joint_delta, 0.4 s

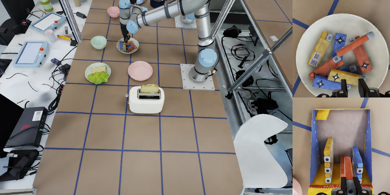R joints 86 -81 115 -139 -84 -204, 568 -252 144, 25 10 -96, -35 94 0, 12. L joints -103 -116 -94 -57 90 138, 595 94 103, 4 -2 -100, -48 88 -4, 22. Camera 456 1138 999, -4 -49 -87, -100 -1 5

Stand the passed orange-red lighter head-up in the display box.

R495535522445501496488 L492522433576494745501
